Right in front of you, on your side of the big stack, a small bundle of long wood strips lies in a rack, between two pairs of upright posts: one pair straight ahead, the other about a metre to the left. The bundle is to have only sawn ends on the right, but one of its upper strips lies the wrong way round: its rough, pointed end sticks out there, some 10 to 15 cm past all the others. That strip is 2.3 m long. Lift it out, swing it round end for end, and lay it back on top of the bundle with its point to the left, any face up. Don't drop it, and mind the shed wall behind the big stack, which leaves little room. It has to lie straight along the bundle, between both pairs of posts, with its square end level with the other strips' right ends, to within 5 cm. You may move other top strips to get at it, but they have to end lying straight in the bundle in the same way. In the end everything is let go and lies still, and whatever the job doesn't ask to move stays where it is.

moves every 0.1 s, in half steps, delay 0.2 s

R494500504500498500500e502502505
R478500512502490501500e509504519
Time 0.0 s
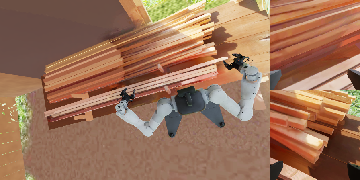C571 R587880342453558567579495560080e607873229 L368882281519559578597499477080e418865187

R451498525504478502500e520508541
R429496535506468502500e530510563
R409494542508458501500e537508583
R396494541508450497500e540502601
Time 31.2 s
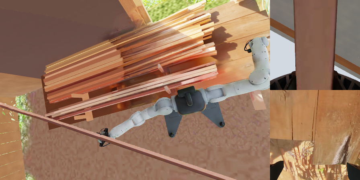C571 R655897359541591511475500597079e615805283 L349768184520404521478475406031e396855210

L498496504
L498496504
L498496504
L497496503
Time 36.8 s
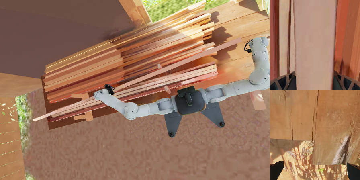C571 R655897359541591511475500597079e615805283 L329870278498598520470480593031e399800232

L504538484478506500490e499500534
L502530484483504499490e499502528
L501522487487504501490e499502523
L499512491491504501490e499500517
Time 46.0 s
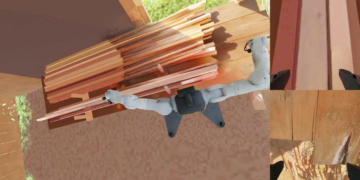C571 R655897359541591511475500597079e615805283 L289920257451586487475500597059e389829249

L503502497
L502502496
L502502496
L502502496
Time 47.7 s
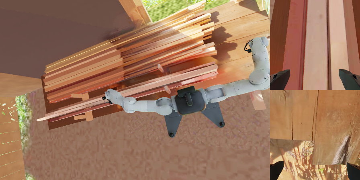C571 R655897359541591511475500597079e615805283 L295910258451586487475500597059e390818242

hold
hold
hold
hold
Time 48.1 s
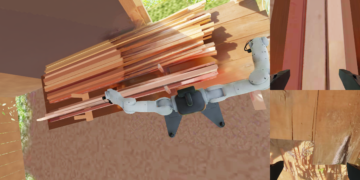C571 R655897359541591511475500597079e615805283 L296910258452587487475500597059e390817241

hold
hold
hold
hold
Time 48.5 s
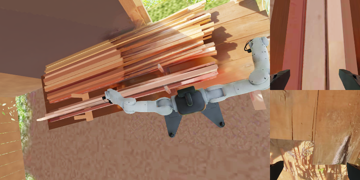C571 R655897359541591511475500597079e615805283 L295909258451586487475500597059e391817241

hold
hold
hold
hold
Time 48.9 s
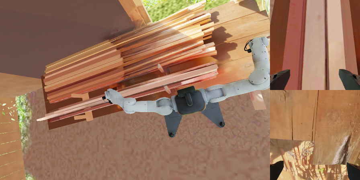C571 R655897359541591511475500597079e615805283 L295909258451586487475500597059e391817241

hold
hold
hold
hold
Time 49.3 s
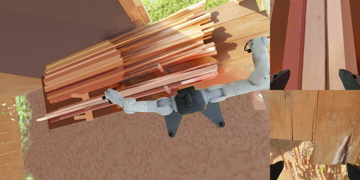C571 R655897359541591511475500597079e615805283 L295909258451586487475500597059e391817241

done
